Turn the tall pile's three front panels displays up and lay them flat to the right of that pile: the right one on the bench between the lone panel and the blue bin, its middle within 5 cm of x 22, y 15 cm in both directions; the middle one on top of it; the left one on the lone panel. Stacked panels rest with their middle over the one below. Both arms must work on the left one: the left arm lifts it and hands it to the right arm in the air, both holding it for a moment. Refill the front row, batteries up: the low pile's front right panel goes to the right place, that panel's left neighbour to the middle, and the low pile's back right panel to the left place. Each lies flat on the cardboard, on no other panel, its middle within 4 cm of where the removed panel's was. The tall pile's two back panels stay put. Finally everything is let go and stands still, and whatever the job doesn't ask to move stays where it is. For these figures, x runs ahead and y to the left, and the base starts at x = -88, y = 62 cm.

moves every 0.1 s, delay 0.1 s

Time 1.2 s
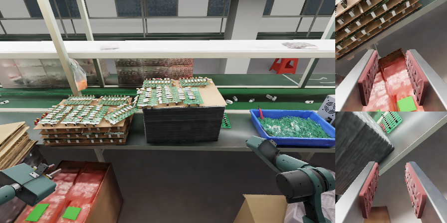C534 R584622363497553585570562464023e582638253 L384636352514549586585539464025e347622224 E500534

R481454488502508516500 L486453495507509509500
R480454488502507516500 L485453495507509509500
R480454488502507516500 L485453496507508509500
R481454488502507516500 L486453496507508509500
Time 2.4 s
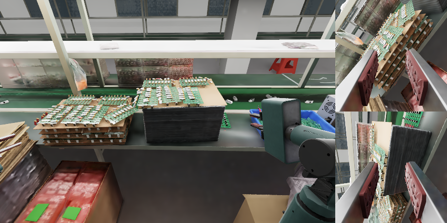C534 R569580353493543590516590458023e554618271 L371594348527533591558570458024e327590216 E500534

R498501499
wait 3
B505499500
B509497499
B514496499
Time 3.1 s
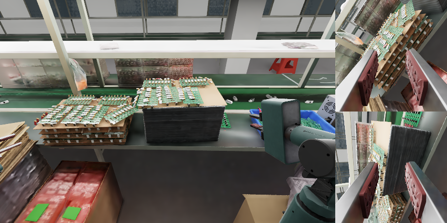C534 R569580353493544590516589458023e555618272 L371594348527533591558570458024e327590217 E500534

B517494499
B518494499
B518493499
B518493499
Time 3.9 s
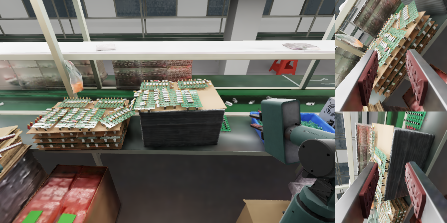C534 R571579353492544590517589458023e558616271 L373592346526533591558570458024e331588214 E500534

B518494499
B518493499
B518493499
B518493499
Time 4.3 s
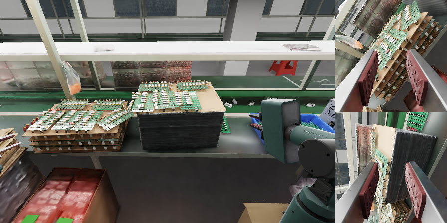C534 R567578360491544590517589458023e555616278 L370592351525533591559570459024e328588218 E500534

B518494499
B518494499
B517494499
B517493499
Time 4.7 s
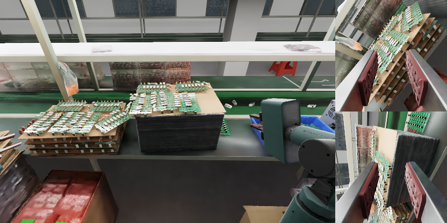C534 R567580355493544590516589458023e553618273 L370594350527533591558570458024e326590218 E500534

B517493499
B518493499
B518494499
B518494499
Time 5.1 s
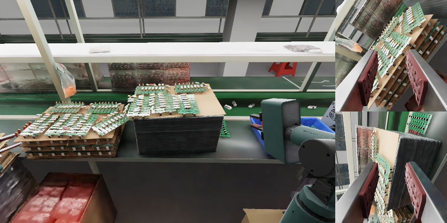C535 R568580354492544590517589458023e555617272 L371593347526533591559570458024e328590215 E500534

B518494499
B518494499
B518493499
B518493499
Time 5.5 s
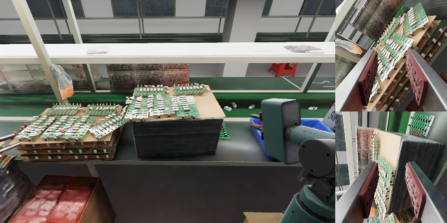C534 R571580355493544590516589458023e557618273 L374594350527533591558570458024e330590218 E500534

B518493499
B518493499
B518494499
B518494499
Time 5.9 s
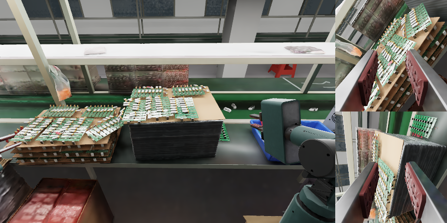C534 R568581354492544590517589458023e555619273 L371595348526533591558570458024e328591216 E500534

B518494499
B518494499
B518493499
B518493499
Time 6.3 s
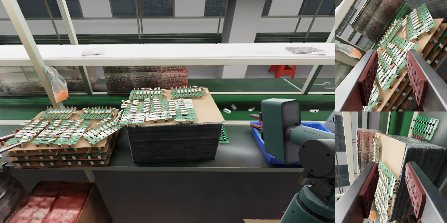C534 R569580356492544590517589458023e556618274 L372594350526533591558570458024e329590218 E500534

B517493499
B517494499
B517494498
B518494499
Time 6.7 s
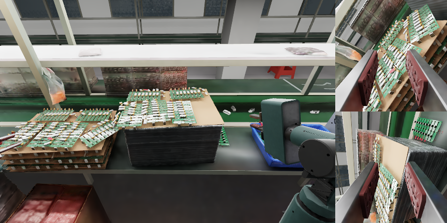C534 R567581355492544590517589458023e554619274 L370595349526533591558570458024e327591217 E500534

B518494499
B518493499
B518493499
B518493499
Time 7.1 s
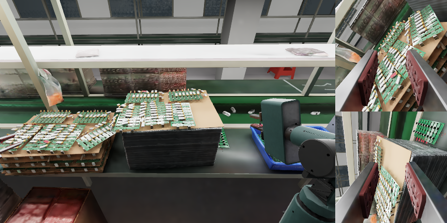C535 R569581353493544590516589458023e555619272 L371595348527533591558570458024e327591216 E500534

B518493499
B518494499
B518494499
B518494499
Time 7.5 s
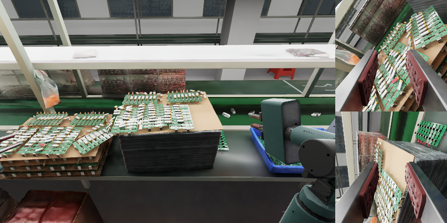C535 R568582356492544590516589458023e554619274 L370595350527533591558570458024e327591218 E500534

B513495499
B508496499
hold
hold
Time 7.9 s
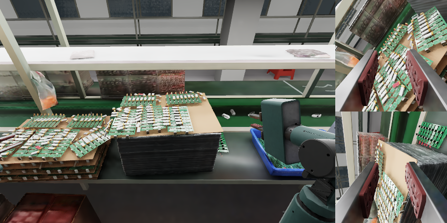C533 R569579357492544590517589458023e555616275 L371592351526533591558570458024e328588219 E500534

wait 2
R499500501e500500500
R498499503500502500500e502501500
R496496505501504501500e504502501
R494495507502505501500e506503501
R492494509503506500500e508504502
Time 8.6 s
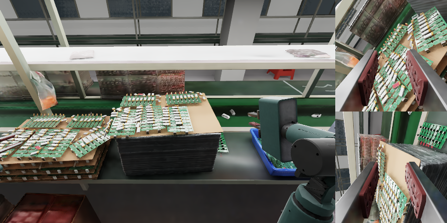C533 R567577358495542590514590459023e556616276 L371592351526533591558570458024e328588219 E500534

R489493511503506500500e510504502
R485493512504507501500e511504503
R482494512506507501500e513506501
R479496512507506501500e514507500
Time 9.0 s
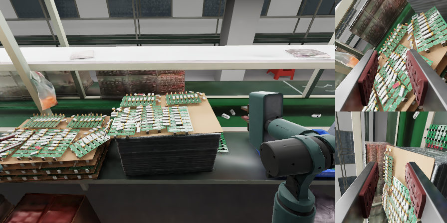C533 R561574363503537593509592463023e560618277 L371592351526533591558570458024e328588219 E500534

R476499512508506501500e515506501
R472502511508505500500e515506501
R468505510509504500500e515506501
R466509509509503501500e515506500
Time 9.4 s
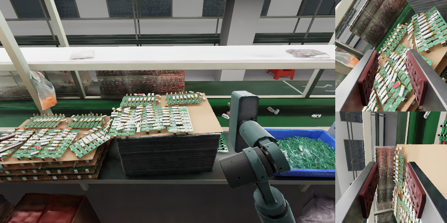C533 R550573368510526596504596474023e567621277 L371592351526533591558570458024e328588219 E500534

R465515508509501501500e516506499
R463519506509499500500e516507498
R463524504508497500500e515506498
R464528501508496501500e515506498
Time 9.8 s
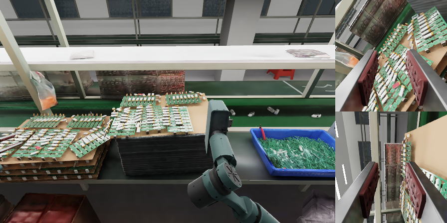C533 R535580371510513599501599487023e573623276 L371592351526533591558570458024e328588219 E500534

R467531500507496500500e514506497
R469533499505495500500e512505497
R472533497504494500500e511504497
R476532496503494500500e511504497
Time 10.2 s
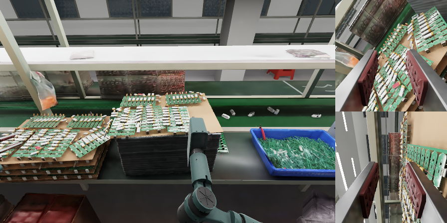C533 R521592370503503600500600497023e578625275 L371592351526533591558570458024e328588219 E500534

R480529496503495500500e509503498
R485525496502496500500e507503498
R490519497501497500500e505502498
R494511498e503501499
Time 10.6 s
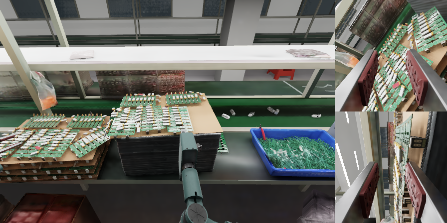C533 R513603369496500600499600500023e581627275 L371592351526533591558570458024e328588219 E500534

R498504500e502500500
hold
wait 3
R501501506
R501501512500499500500
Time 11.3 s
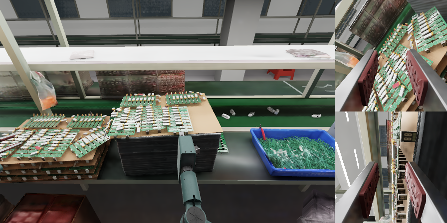C533 R512605369495500600499600500023e582627275 L371592351526533591558570458024e328588219 E500534

R502501514
R502502514
R501501509
R500500509
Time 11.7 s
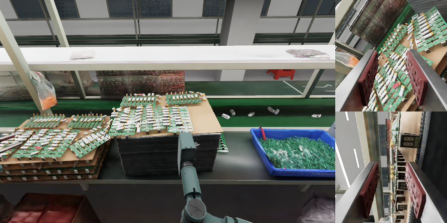C533 R512606374494499600499600501023e583625277 L371592351526533591558570458024e328588219 E500534

R500500512
R500500514
R499500514
R499500514
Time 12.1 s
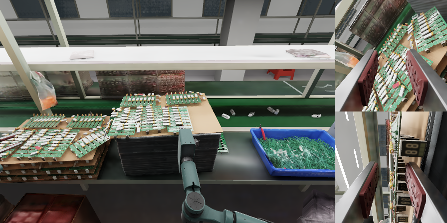C533 R512606379494499600500600501023e582624279 L371592351526533591558570458024e328588219 E500534

R499500514
R500500509
R500500503499500500477
R500502500499500500477
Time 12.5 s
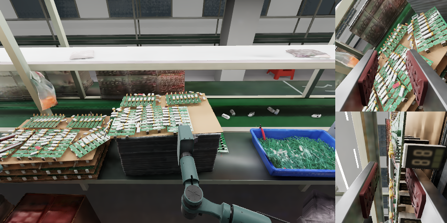C533 R512607383495500600500600500016e582622282 L371592351526533591558570458024e328588219 E500534

R500503500500500500490
R500503500
R503495501
R505488502
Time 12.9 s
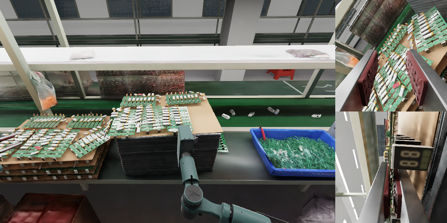C533 R512607383494500600499600500002e582622282 L371592351526533591558570458024e328588219 E500534

R513481505
R520477508
R528473511499500508498
R534470513498500516498
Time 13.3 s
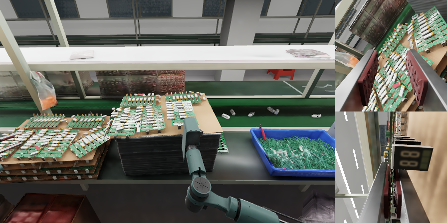C533 R518599386494501600497600499002e585621284 L371592351526533591558570458024e328588219 E500534

R537470515497501519498
R538471515497501519498
R538471515498501519498
R538472515498501519498
